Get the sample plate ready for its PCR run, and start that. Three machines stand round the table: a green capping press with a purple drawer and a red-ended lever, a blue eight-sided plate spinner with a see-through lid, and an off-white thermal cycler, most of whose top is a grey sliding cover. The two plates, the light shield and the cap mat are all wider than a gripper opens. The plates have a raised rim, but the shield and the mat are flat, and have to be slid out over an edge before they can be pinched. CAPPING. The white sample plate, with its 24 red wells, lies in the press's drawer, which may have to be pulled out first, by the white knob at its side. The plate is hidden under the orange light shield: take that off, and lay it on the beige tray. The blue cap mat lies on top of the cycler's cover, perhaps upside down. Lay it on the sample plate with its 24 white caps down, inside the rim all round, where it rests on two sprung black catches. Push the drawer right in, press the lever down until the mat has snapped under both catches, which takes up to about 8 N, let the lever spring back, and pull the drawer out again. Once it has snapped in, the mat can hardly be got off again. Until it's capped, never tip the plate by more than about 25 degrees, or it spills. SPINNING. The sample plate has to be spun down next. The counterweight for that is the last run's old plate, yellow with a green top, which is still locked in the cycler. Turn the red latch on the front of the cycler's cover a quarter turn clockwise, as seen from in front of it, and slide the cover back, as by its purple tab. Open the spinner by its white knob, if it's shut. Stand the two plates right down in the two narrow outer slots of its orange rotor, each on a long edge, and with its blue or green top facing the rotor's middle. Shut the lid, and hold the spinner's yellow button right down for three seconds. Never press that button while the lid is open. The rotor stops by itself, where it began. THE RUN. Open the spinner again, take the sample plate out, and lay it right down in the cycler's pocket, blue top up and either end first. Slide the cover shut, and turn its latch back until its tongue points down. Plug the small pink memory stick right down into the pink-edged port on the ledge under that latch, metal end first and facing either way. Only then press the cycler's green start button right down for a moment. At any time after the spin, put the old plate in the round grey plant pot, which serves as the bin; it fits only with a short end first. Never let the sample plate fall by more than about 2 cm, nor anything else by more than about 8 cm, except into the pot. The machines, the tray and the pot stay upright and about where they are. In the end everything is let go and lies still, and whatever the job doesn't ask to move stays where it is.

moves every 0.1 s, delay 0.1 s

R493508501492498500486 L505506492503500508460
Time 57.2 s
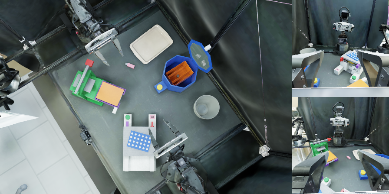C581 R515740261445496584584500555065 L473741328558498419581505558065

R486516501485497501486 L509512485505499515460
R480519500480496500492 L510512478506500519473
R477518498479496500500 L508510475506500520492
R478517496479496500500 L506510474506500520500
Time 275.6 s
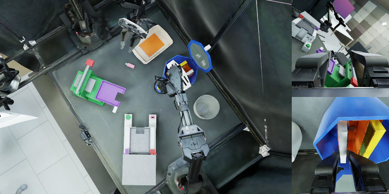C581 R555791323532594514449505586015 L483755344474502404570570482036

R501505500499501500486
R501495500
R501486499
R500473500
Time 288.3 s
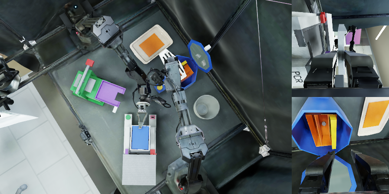C581 R542774335518594530441486579036 L498781256497500400503600500009

R510516502499503497500 L498512493
R507516501 L498511495
R506515499 L499510495
R506513498 L498508496
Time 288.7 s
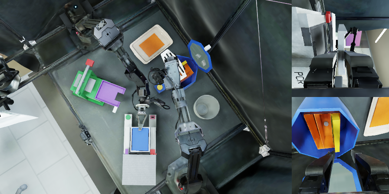C581 R544780336521594528444489582036 L498784254499501400499600501009

R506509498 L497507496500501500492
R505504498 L498507497
R505500498 L498509497
R505500498 L498510497
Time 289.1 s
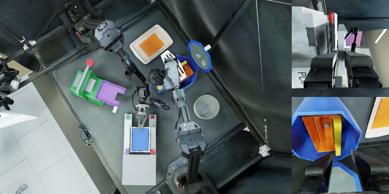C581 R545783336522594528444489582036 L498786254499501400498600501009

R504499498 L498511497
R505499498 L498510497
R504498498 L498508497
R502497499 L498504497
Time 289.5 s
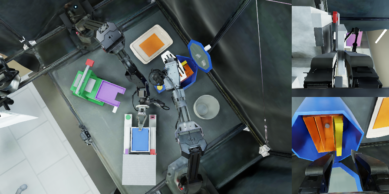C581 R545784336522594527444489582036 L498789254499501400498600501009

R501496500 L498502497
R501496500 L498502497
R501496500 L498502497
R500496500 L498502497
R500496500 L498501498
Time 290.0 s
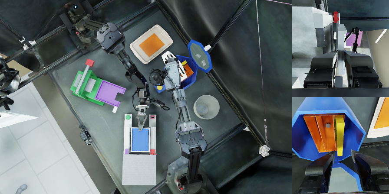C581 R546784335523594527444490582036 L498790254499501400499600501009

R500497500 L498501498
hold
hold
hold
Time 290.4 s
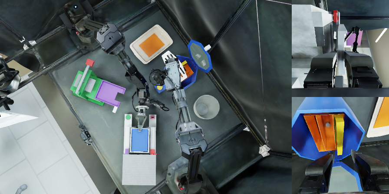C581 R546783335522594527444489582036 L498790253498501400499600501009

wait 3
R500508500 L500503500
R500515500 L501506501
R500519500 L500508501
R500522500 L500508501
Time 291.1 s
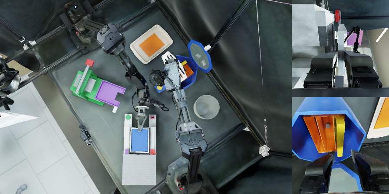C581 R546786335522593528443489582036 L498791253498501400500600501009

R500520500 L501507500
R500519500500501500500 L501507500499499500492
R500516499 L501504500
R500512499
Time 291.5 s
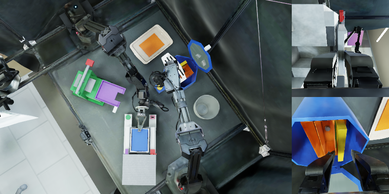C581 R546789335522593529443488581036 L498794253498501400500600501009

R500509499 L500502500
R499508499 L500503500
R500508500 L499504500
R499508499 L499504500
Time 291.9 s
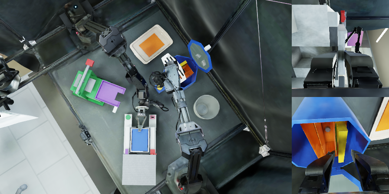C581 R546790335522593529444488582036 L498795253499501400500600501009

R499506500499500500465 L500504500
R499504499499500500465 L499505500
R499501500500500500479 L500504500
R499501500500500500486 L500502500
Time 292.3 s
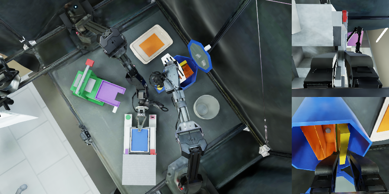C581 R546792335522593528444489582015 L498796253499501400500600501009

R499502500500500500486
R500502500500500500486 L500502501
L501502501
hold
R500492500 L500502500
R500482500
R500468501
R500457502
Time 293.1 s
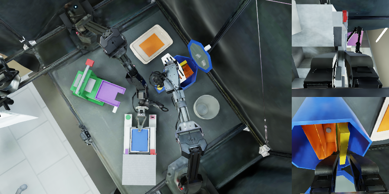C581 R546790335523593527444489582015 L498797253499500400500600500009

R500450502
R500445502
R499451501503499501490
R500449501503500502490
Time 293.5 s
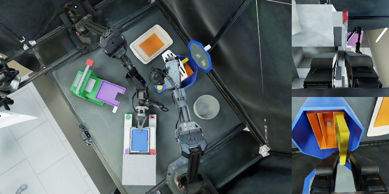C581 R546781335523594525444491583015 L498797253498500400500600500009

R501444501503501503490
R502453501504501502490
R505462499503503505490
R505464496502504509490
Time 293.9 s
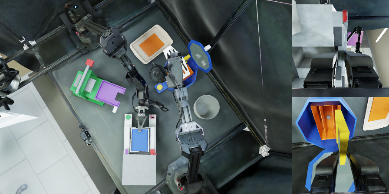C581 R546768335522594526446490583015 L498797253498500400500600500009

R509464493502507514490
R511467492502508517490
R512468490502509519490
R512467488503511520490
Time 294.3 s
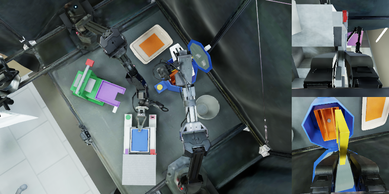C581 R548762332508597522455483588015 L498797253498500400500600500009

R512468487504511521490
R511471485503510521490
R511476483502510521490
R512479482502511521490
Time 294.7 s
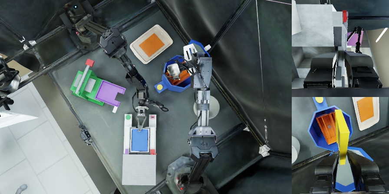C581 R553756328487596523472474592015 L498797253498500400500600500009

R513480481502511521490
R513482480502511521490
R514484478502511521490
R515487476502511521490
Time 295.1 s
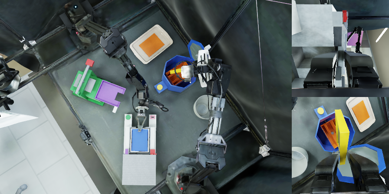C581 R558754322467591526492470595015 L498797253498500400500600500009

R516489475502510521490
R517492474502510522490
R518494472502510522490
R520496471502510521490
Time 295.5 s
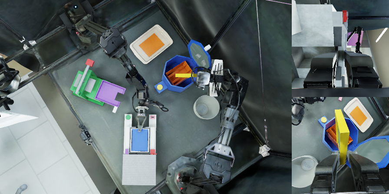C581 R565755313450581530512472595015 L498797253498500400500600500009

R520498470502510521490
R521500470502511521490
R513497480502507514490
R512498480502506514490
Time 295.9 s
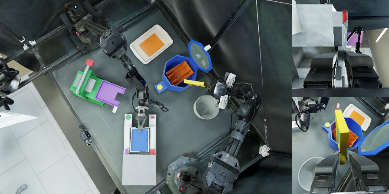C581 R573758303437568538531477592015 L498797253498500400500600500009

R512500476502506516490
R513499479502506513490
R517500477502507513490
R516502475502507516490
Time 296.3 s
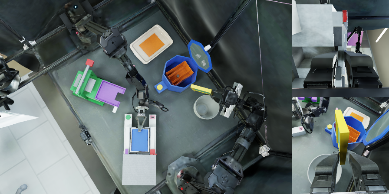C581 R578760296431559542540482590015 L498797253498500400500600500009

R514502478502506514490
R517503478501507514490
R516504479501506514490
R515505480501506514490
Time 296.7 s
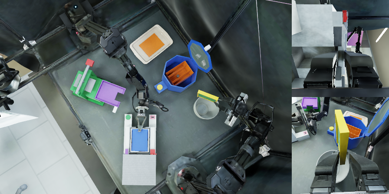C581 R583763288427548548549488586015 L498797253498500400500600500009

R511504486501505510490
R506506492502503507490
R502508495502501505490
R502509496502501505490
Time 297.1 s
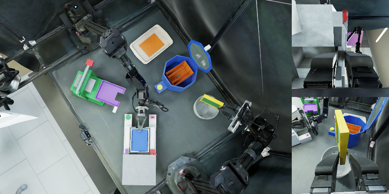C581 R588767282425540553555495583015 L498797253498500400500600500009

R502507497502501504490
R502506498501501504490
R502505499501501503490
R502505499502501503490
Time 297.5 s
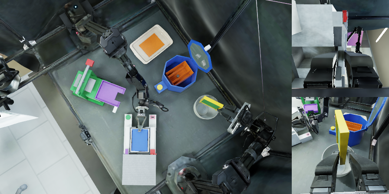C581 R589770281424538553556496583015 L498797253498500400500600500009

R503504498502501503490
R502503499502501503490
hold
hold
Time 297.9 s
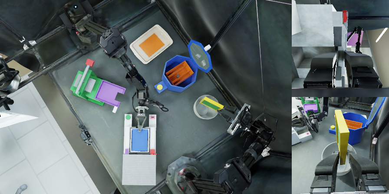C581 R589773280424537554557497582015 L498797253498500400500600500009

R500497500
R500497500
R500498500
hold
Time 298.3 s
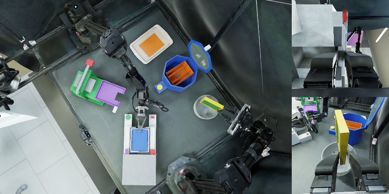C581 R590772280424536554557497582015 L498797253498500400500600500009

hold
hold
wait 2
R501511499499500501490 L500500501500500500524
R501522498 L500501500500500500524
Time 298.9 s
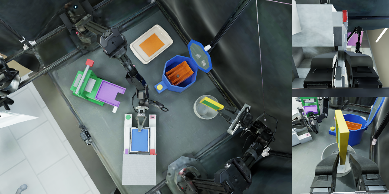C581 R590773280424535554557497582015 L498797253499500400500600500011

R501528497499501501490 L500500501500500500518
R502528497 L499497500
R501522497499501501490 L500497507
R501517498 L500497514
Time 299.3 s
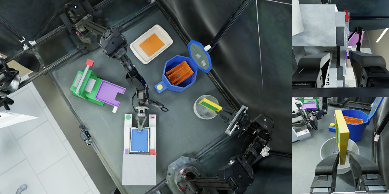C581 R590780280423534555557498582015 L498798253499501400500600501031

R500509499 L500496524
R500505499 L503492532
R499502499499500500520 L503482537499496498500
R500501499499500500520 L501473537499493498500
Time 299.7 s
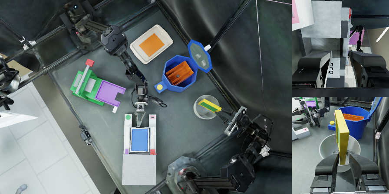C581 R590784279423533555558498581017 L496799261498502400498600502032

R500501499499500500516 L496469530498493498500
L496467529498491498500
L497467530499489498500
L500466532499488498500
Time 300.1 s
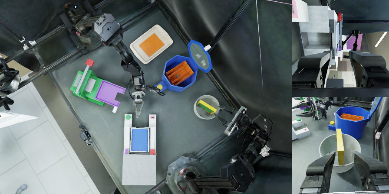C581 R590784279423533555558498581034 L495791272507501400499600501032

R506488495 L511481522499485498500
R512475491 L521496512499482498500
R514472491501499499500 L519504505500485499500
R502477497501496497486 L518513496500488500500
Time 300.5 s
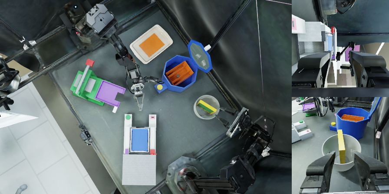C581 R592780277423533555558501581034 L501785278526500403501600500032

R489482502500492496486 L519524488500490500500
R480484506499490495492 L523529483500490500500
R484487505500492496500 L517519486500494500500
R477490507500490495500 L508508492
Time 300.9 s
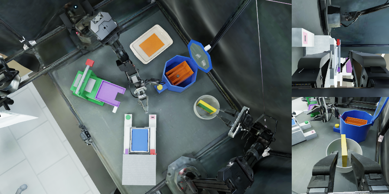C581 R589776276420535549552501585021 L507792275538500407500600500032

R469492508499488495500 L502502496
R460493509499486494500 L500501498
R472493507500490495500 L500501498
R472494505500490495500 L500500498
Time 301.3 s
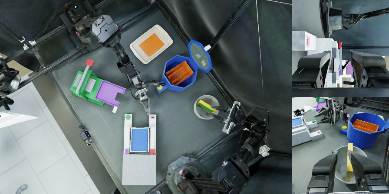C581 R578774278416539537541501591021 L509793274539500408499600500032

R468495503499489495500 L499501498
R459495503499486494500 L499500499
R455495501499485494500
R455495498499485494500
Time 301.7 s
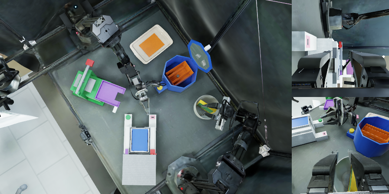C581 R569774279414544527530501595021 L509793274539500408500600500032

R457496497500485494500
R458496494500485494500
R457496492500485494500
R459496491500486494500
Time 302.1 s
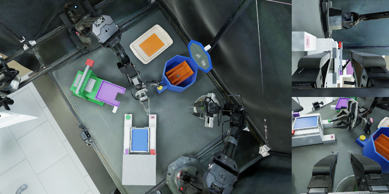C581 R553773278414550508511502599021 L509793274539500408500600500032

R459497489500486494500
R460496487501485494500
R461497486501486494500
R462497483501486494500
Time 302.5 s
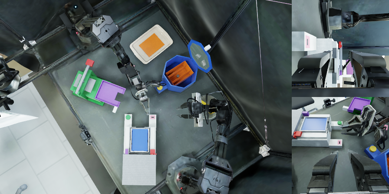C581 R539772274417556494494502600021 L509793274539500408500600500032

R462497481502485494500
R464497482502486494500
R464497479502485495500
R465497477502485495500
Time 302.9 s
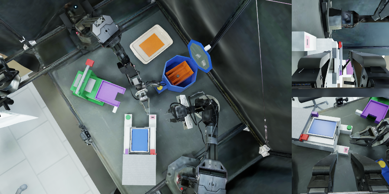C581 R526772268424562481477502597021 L509793274539500408500600500032

R468498477502486495500
R469498475503486495500
R469498473503485495500
R471498473503485495500
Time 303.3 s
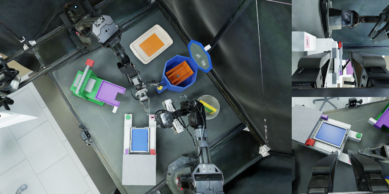C581 R515772260432566469461502592021 L509793274539500408500600500032

R472498471503485495500
R474498470504486495500
R476499470504486496500
R477499468504486496500
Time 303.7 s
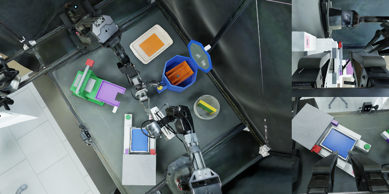C581 R505771250442571460445502584021 L509793274539500408500600500032

R479499466504485496500
R480499468504486496500
R482500466504485496500
R484501464504485496500
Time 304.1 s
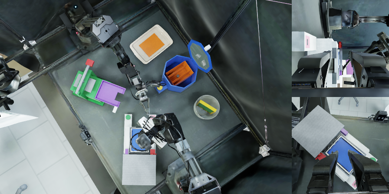C581 R499771240452575455434502575021 L509793274539500408500600500032

R486500466504486497500
R488500465505485498500
R489500463505485498500
R491501466505486498500
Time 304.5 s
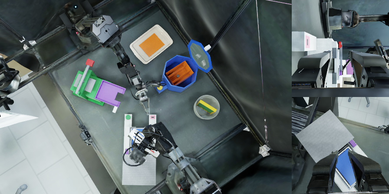C581 R494772226465579451420502560021 L509793274539500408500600500032

R494501464505486497500
R496502462505485497500
R496501466504486498500
R498501465505485499500
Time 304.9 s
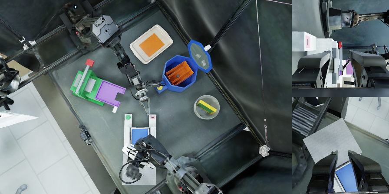C581 R492772213476583450411502546021 L509793274539500408500600500032

R501502463506484499500
R501502467505486499500
R503502467505486499500
R505502470505487500500
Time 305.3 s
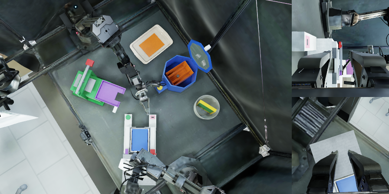C581 R492772202485586451405501531021 L509793274539500408500600500032

R505502470505486500500
R503502481503491500500
R503502484503493500500
R503501486503494500500
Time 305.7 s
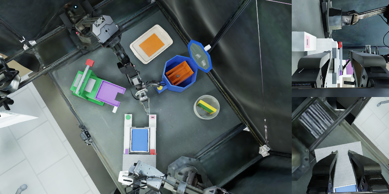C581 R494773193493589454401501517021 L509793274539500408500600500032

R504501485502493500500
R503501487502493500500
R502501490502495501500
R502501491502495500500
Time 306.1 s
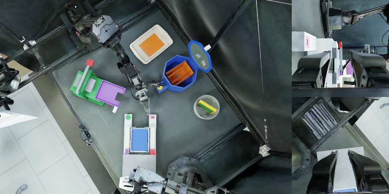C581 R496773188496590456400500510021 L509793274539500408500600500032

R502501491501496500500
R502501491501496500500
R501501492501496500500
R500501495501497500500
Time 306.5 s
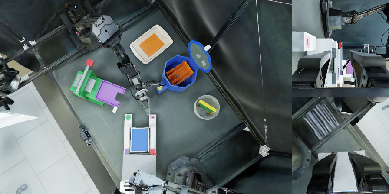C581 R497774186498590457400500505021 L509793274539500408500600500032

R499501497
R498500499
R498500498
R499500498
R498500499
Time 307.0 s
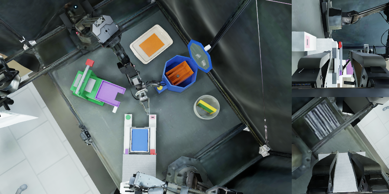C581 R497774185498591458400500504021 L509793274539500408500600500032

R498500499
hold
hold
hold
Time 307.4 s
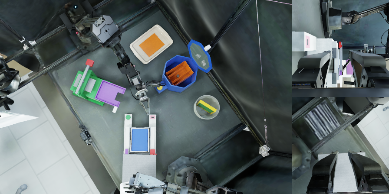C581 R497774185499591458400500503021 L509793274539500408500600500032

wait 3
R499514500
R499529500
R501536499
R503528499
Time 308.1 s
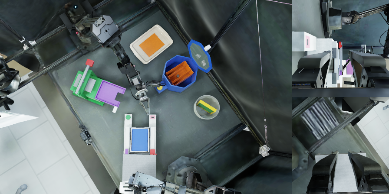C581 R496779185498591458400499504021 L509793274539500408500600500032

R504520498
R504516498
R504515498
R504514498
